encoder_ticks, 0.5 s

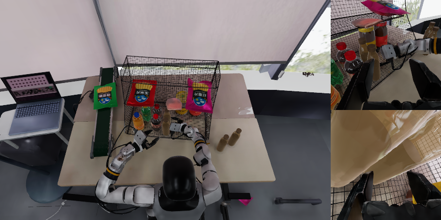R joints -69 -11 29 85 -14 -34 24, 463 3 57, 64 66 -39, 70 -30 64, 48. L joints -15 69 9 -33 -76 34 -18, 297 95 222, 62 -77 -16, -78 -63 0, 50. Camera -156 47 1129, 55 -1 -83, -4 -100 -1
1266,1921,2380,3009,1888,1662,2316,48,1872,2829,2145,1675,1180,2439,1844,50

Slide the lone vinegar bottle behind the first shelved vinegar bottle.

1269,1915,2379,3008,1888,1650,2320,49,1871,2829,2142,1672,1179,2447,1846,50
